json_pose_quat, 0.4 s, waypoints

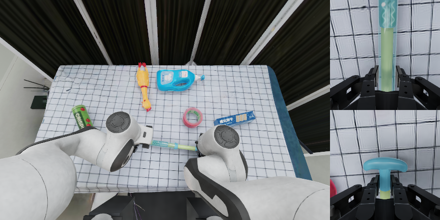R 358 -189 45, -1 0 -100, -99 12 1, 19. L 393 119 47, -1 0 -100, -99 12 1, 29. Camera 286 -14 753, 36 0 -93, 2 -100 1
{"right": {"position": [0.358, -0.189, 0.045], "rotation": [0.004, 0.663, -0.748, -0.002], "gripper": 0.019}, "left": {"position": [0.393, 0.119, 0.047], "rotation": [0.002, 0.665, -0.747, -0.004], "gripper": 0.029}}

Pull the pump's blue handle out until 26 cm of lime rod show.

{"right": {"position": [0.364, -0.238, 0.046], "rotation": [-0.001, 0.662, -0.749, -0.001], "gripper": 0.000}, "left": {"position": [0.392, 0.118, 0.045], "rotation": [0.002, 0.677, -0.736, -0.003], "gripper": 0.000}}
